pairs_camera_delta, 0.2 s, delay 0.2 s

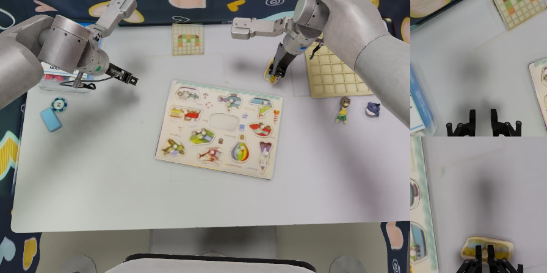R 180 -177 902, -16 24 96, 21 -94 27, 9. L -201 -147 832, 14 2 99, 90 42 -13, 22. Camera 839, -1 -28 -96

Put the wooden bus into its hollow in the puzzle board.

R: position x=-4 y=-3 z=-29 rotation rx=-0.4 ry=-2.0 rz=-7.5 grip=-9 | L: position x=+0 y=+0 z=+0 grip=+1
